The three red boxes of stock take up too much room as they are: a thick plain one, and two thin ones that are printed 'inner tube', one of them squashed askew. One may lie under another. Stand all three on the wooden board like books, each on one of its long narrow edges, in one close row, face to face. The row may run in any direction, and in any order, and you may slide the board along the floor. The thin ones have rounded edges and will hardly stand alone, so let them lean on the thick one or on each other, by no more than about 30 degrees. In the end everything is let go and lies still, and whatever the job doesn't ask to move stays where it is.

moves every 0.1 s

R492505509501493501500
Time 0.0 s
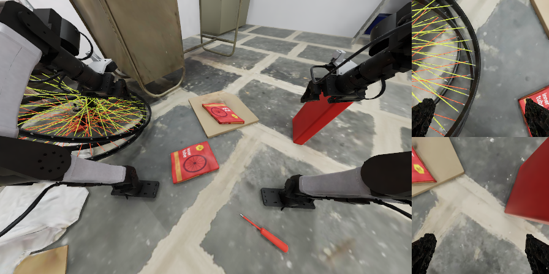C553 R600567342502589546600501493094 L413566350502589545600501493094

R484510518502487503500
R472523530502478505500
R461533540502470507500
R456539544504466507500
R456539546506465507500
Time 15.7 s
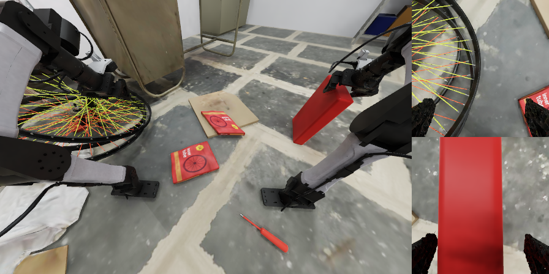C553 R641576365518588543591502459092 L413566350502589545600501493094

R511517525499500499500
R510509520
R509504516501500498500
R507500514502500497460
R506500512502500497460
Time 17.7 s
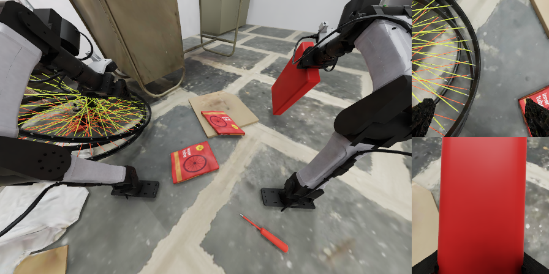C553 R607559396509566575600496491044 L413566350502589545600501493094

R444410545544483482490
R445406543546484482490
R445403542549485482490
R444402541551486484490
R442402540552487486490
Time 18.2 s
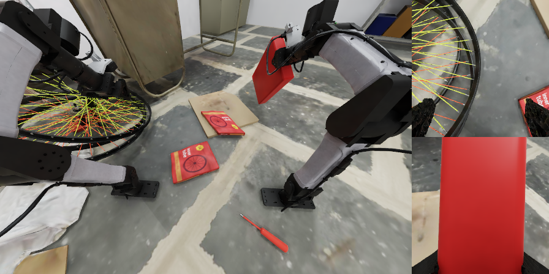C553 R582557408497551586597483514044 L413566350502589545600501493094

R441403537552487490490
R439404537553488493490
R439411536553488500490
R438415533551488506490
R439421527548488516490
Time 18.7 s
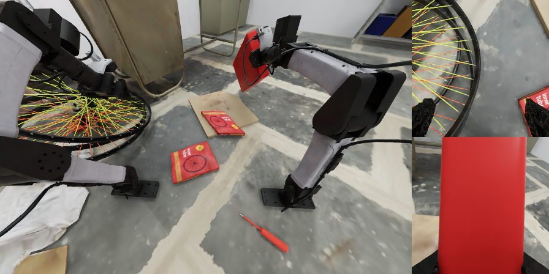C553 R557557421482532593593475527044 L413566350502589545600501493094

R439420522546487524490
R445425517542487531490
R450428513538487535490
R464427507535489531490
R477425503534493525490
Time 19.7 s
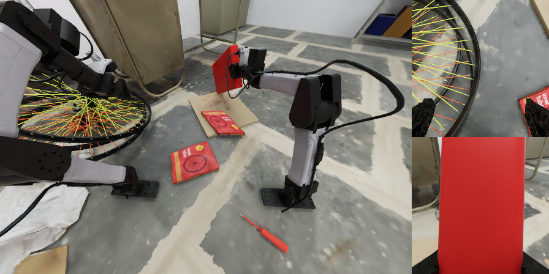C553 R537573431466518592594500535044 L413566350502589545600501493094

R494457506525499508490
R494474506519499506490
R493495507512498504490
R493493505511498503490
R493491505510498503490
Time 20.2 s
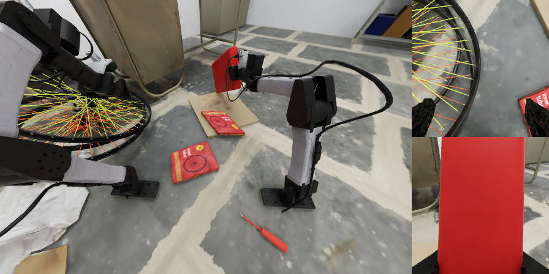C553 R536575433465514593594500535044 L413566350502589545600501493094

R494489504509499503490
R494489503509499503490
R494489503509499503490
R494489503509499503490
R494489503509498503490
R494489503509498503490
R494489503509498503490
R494489503509499503490
R494489503509499503490
R495488503509499503490
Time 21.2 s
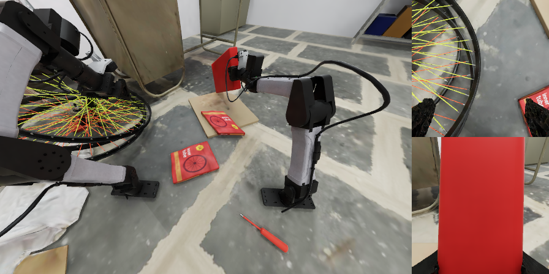C553 R536576433465513593594500535044 L413566350502589545600501493094

R495488502508499503490
R495488502508499503490
R495488502508499503490
R495488502508499503490
R495488502508499503490
R495488501508499503490
R495488501508499503490
R495487501508499502490
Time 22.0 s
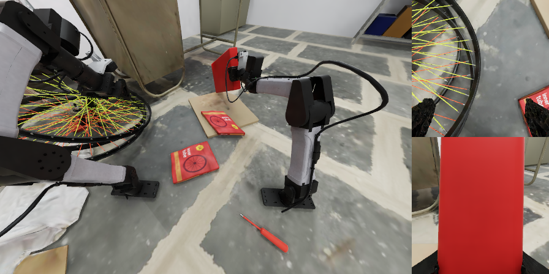C553 R536576434465512593594500535044 L413566350502589545600501493094

R495487501507499502490
R495487501507499502490
R496486501507499502490
R495486501507499502490
R495486501507499502490
R497490497506499502505
R498493493506500501500
R500500486505500500500
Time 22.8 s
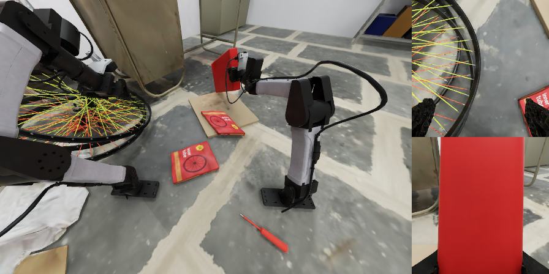C553 R536577433465510593594500535044 L413566350502589545600501493094

R502505479503501499500
R504512472
R506517468
R507522466498501498500
R508525466498501498505
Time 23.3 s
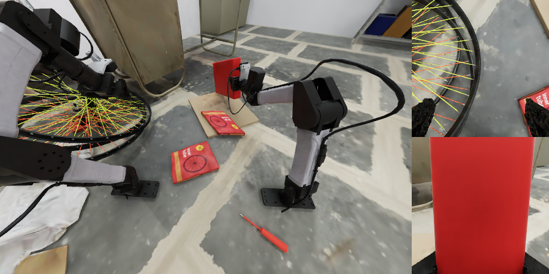C553 R539586423466509594594500534045 L413566350502589545600501493094

R507527467
R507528468499500498500
R506527472
R506526474
R504522479500500499500
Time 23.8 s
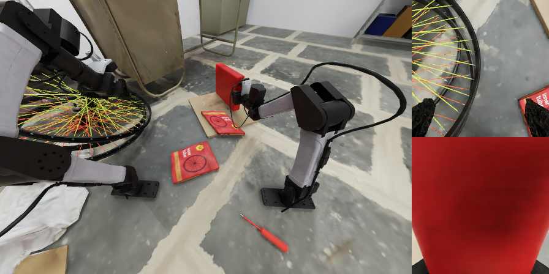C553 R543601412467514593594500533046 L413566350502589545600501493094

R504518482
R502511487503500499500
R501509490504499500500
R500507494505499500500
R499506496505499500500
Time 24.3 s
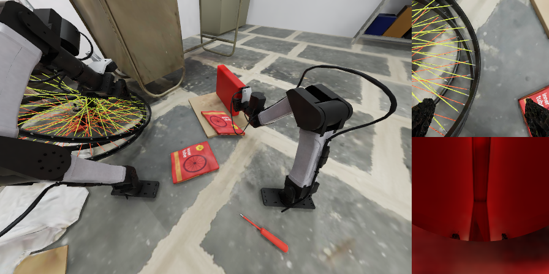C553 R544608408467515593594500533045 L413566350502589545600501493094

R500504497504499500500
R500504497
R500504497
R500504497
R500504497
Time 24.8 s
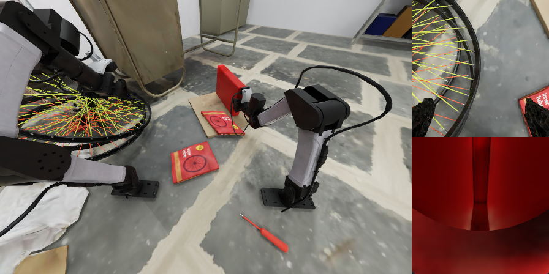C553 R544608408467513594594500533045 L413566350502589545600501493094

R500504497
R500504498
R500504498
R500504499
R500504499
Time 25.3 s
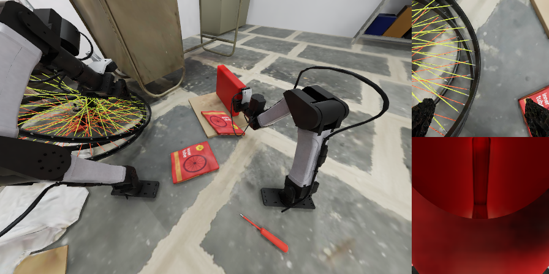C553 R544608407467511594594500533045 L413566350502589545600501493094

R500504499
R500504499
R500504499
R500504499
R500504499
R500504500
R500504500
R500504500
R500503500
R500504500
R500504500
R500503500
R500503500
R500504500
R500504500
R500502500499500502540
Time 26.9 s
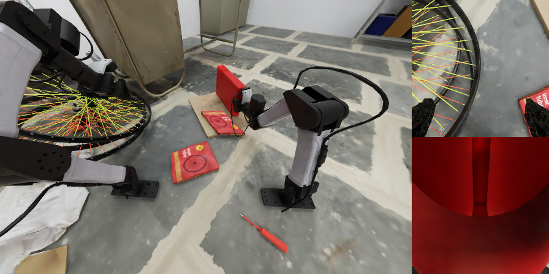C553 R544608407467511594594499534054 L413566350502589545600501493094

R500500500499500505540
R501498499500500505532
R501491499501500504510
R503485494503501504505
R505480489504501505500
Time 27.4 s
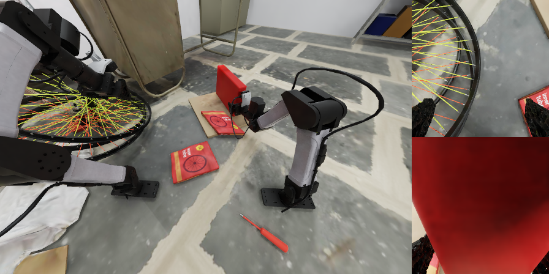C553 R544614404466516593594499534094 L413566350502589545600501493094

R508475480505501505500
R511465474507501506500
R517458465509502504500
R522458460510504502500
R516467457507506488500
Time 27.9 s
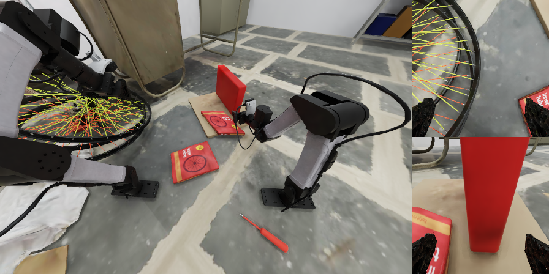C553 R549617388467521592594499534094 L413566350502589545600501493094

R507476457505509475500
R495478458506507466500
R487487456504504462500
R491496456502503460500
R495499456502503460500
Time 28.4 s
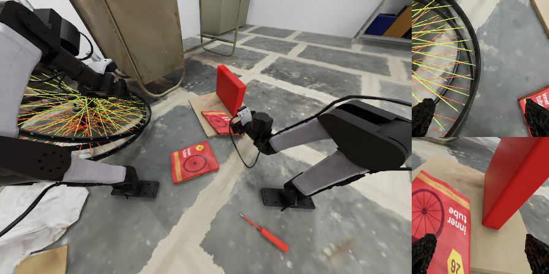C553 R541613368473527592584460537094 L413566350502589545600501493094

R496499457504501458500
R497499458505499457500
R500502466507498454500
R503505474508498451500
R506509486508498450500
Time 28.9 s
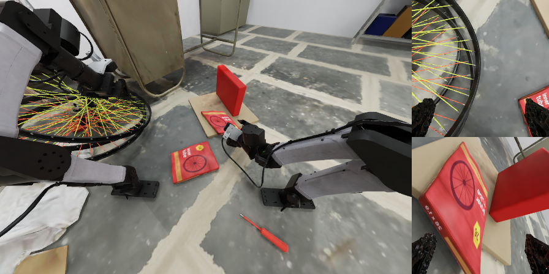C553 R534616352478534591545420541094 L413566350502589545600501493094

R508511494508499449500
R509513502506500456500
R506511507504501463500
R503501510504502477500
R498493512504503487500
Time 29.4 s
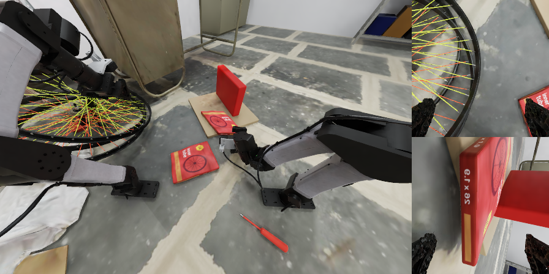C553 R536626350490541591498409541094 L413566350502589545600501493094

R497487511505504495500
R497485509505504499500
R497484508504504501500
R496483507504504503500
R496483507504504504500
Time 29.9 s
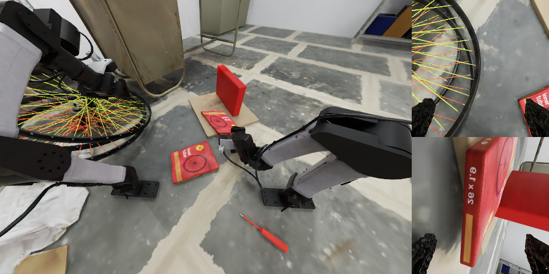C553 R536626351492541591492409540094 L413566350502589545600501493094

R496483507504504504500
R496483507504504503500
R496483507504504504500
R496483507504504503500
R496483507504504504500
R496483507504504504500
R496483508504504504500
R497483508504504504500
R496483507504504504500
R496483507504504504500
R496483507504504504500
R496483508504504504500
R496483507504504504500
R497485506504504503500
R499488504503504502500
R499489504503504503500
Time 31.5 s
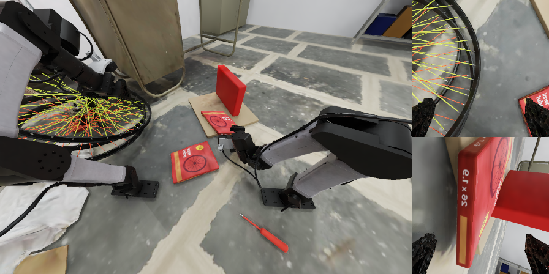C553 R536625351492539592493408539094 L413566350502589545600501493094

R499489505503503503500
R499489505502503503500
R499489505502503503500
R499490505502503503500
R497487511504505505500
R495485518506506507500
R494490520506506507500
R495494518505504507500
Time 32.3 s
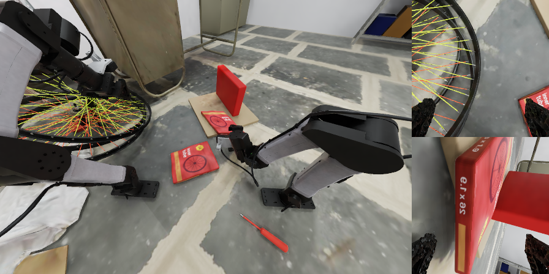C553 R534626353493539592494408538094 L413566350502589545600501493094

R499495519504504506500
R499493521504503505500
R495490523504502505500
R493488524504501505500
R493487524504501505500
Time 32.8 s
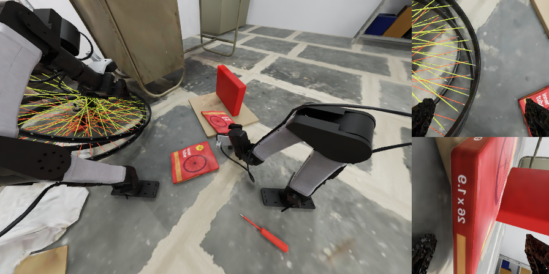C553 R535629359496539592494408539094 L413566350502589545600501493094

R494487525504501505500
R495488525503500505500
R495488524503500505500
R495488524504500505500
R494488525504501505500
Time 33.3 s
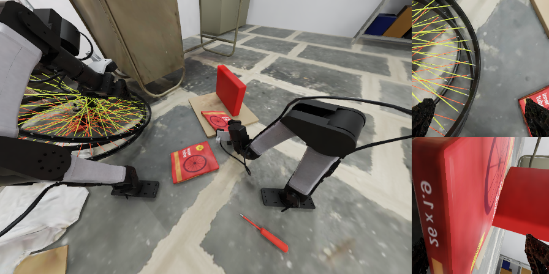C553 R535628366496538592495408538094 L413566350502589545600501493094

R495485519505501505460
R496482514506501505460
R496478509508501505460
R496474508511501506460
R496469506513501507460
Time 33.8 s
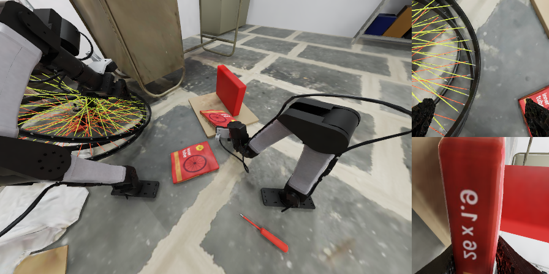C553 R535624369497532595500405532028 L413566350502589545600501493094

R498474501511500504469
R499485496507499501478
R498483495508499502478
R497485496507500504478
R497486498505500505490
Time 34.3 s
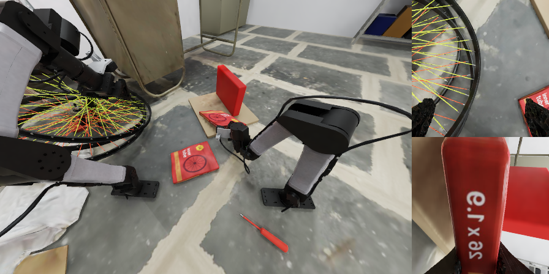C553 R535623368496527596498404527024 L413566350502589545600501493094

R494484501503501513490
R492481503501501521490
R486474508500502534490
R481466513499502544490
R476458519498502551490
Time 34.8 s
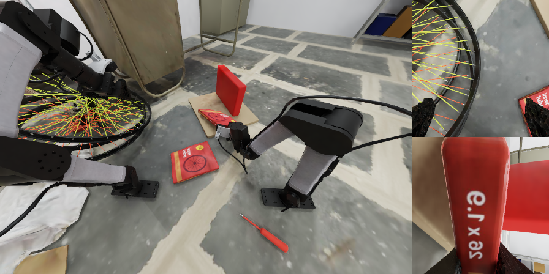C553 R533624368492532595518407533024 L413566350502589545600501493094

R473450523498502554490
R476448526498504555490
R479445527497505555490
R482445528496506554490
R484444528495507553490
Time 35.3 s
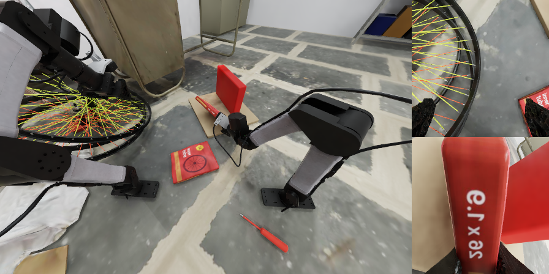C553 R527621374481539590561433542023 L413566350502589545600501493094

R486442530495508552490
R488441532494509552490
R491442534494511551490
R493443535494511550490
R495450535494511547490
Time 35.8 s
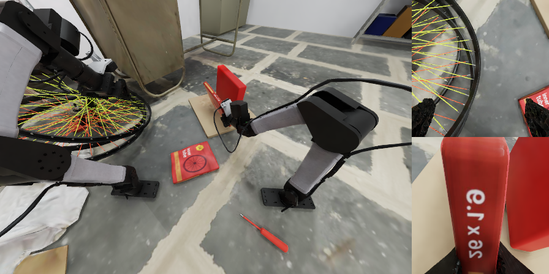C553 R526616383474544586589476539023 L413566350502589545600501493094

R497457534494511544490
R496464530498508534490
R496469526501506526490
R497474521504502519490
R500473520507500517490
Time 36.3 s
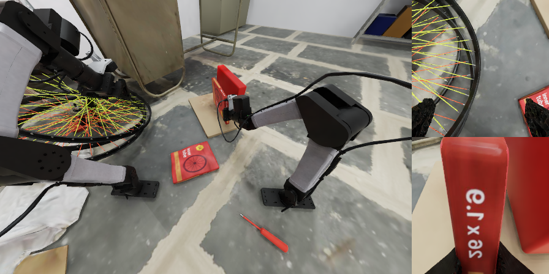C553 R527617389470547583595505531023 L413566350502589545600501493094

R505473521509501516490
R507475522511501515490
R504482518511501512490
R501491514510501510490
R499499508506501507490
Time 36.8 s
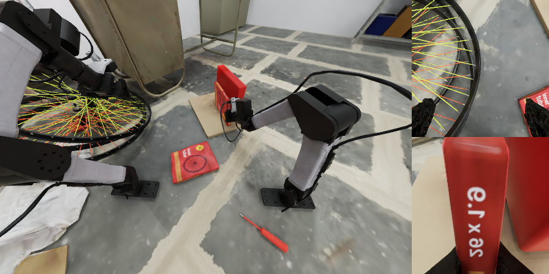C553 R530623391469547583595511530023 L413566350502589545600501493094

R500504504503501505490
R501504502502501504490
R502503501501501504490
R502503501500501503490
R502503501500501503490
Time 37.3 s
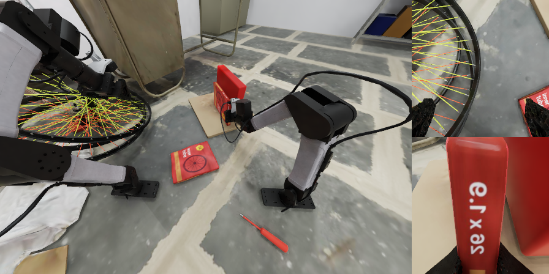C553 R530623392468544584595511530023 L413566350502589545600501493094

R502503501500501503490
R502504501500501503490
R502503501500501503490
R502503501499501503490
R502503501499501503490
R502504501499501503490
R502504501499501503490
R502503501499501503490
R502503501
R502503501
R502504501
R502504501499501503490
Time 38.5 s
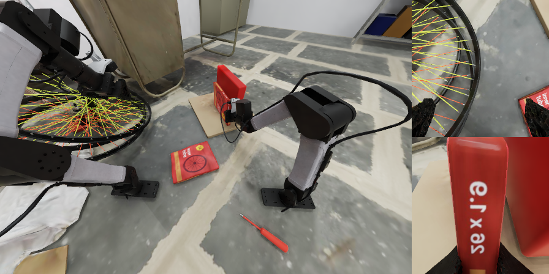C553 R530623392468543584595512530023 L413566350502589545600501493094

R502503501
R502503501499500508490 L502505497499496500495
R501502502499500514490 L504509494497492500495
R503505501498500516490 L510518488495489499486
R505508501497500515490 L514522483495487500489
